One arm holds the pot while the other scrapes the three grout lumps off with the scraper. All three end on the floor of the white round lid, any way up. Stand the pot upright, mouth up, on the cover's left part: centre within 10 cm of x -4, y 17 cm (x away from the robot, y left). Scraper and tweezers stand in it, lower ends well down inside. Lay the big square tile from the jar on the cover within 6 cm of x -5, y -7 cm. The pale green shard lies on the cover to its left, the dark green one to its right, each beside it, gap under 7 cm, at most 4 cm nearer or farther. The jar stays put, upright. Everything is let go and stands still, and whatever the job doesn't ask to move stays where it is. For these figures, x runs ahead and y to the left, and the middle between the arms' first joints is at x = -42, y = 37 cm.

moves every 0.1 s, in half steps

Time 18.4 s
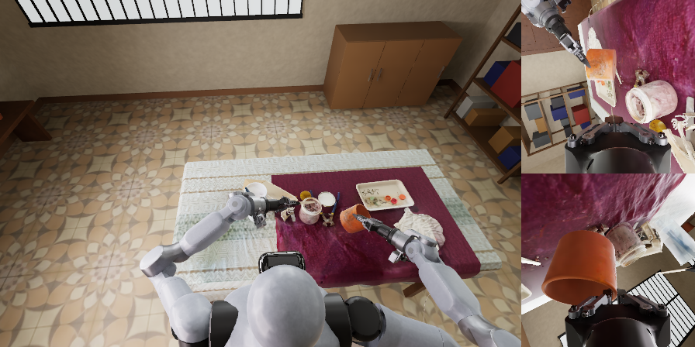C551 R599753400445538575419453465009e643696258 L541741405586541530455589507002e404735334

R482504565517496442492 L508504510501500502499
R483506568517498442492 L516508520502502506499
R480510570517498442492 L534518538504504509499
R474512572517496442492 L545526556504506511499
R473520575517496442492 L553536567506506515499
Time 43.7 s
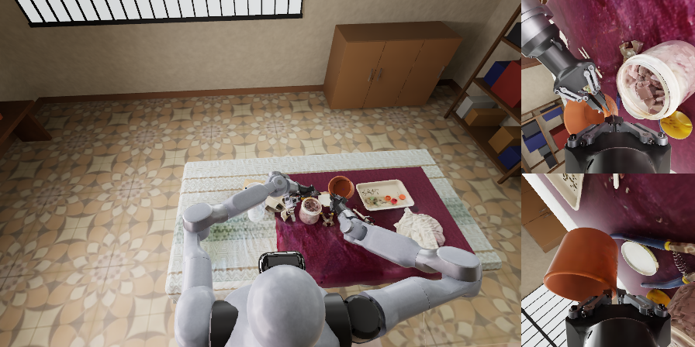C551 R586769439492541591442572462009e642693311 L572762431577559525436575520002e439707362

R521510498 L494494496
R521510498 L495498498
R515504499 L497506497
R509498501 L497510497
R507496502 L497512497
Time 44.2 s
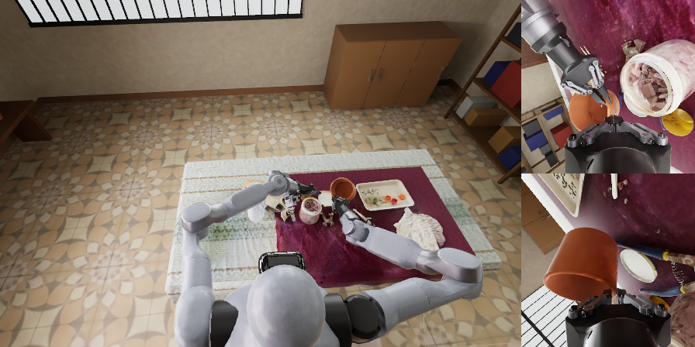C551 R589772438492542590442572462009e642693310 L571760431577559525437575520002e438706362

R506494504 L497512497
R506494504 L497512497
R506494504 L497512497
R503494503 L497510497
R503494503 L497508499
R501496502 L497504499
R501496502
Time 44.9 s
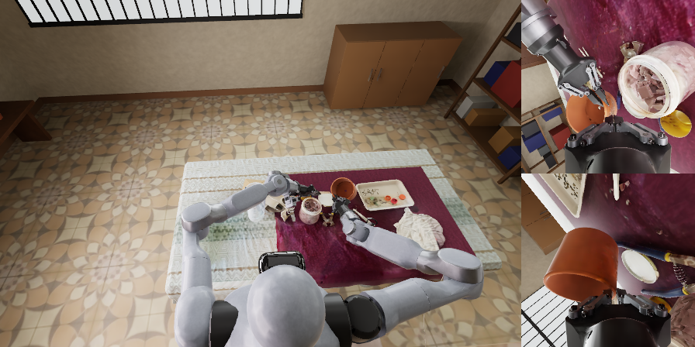C551 R589771438493542591442573462009e643693310 L571761431577559525436574520002e438707362

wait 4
L504500500
L510500498
L516500498
L523498498
L517500500
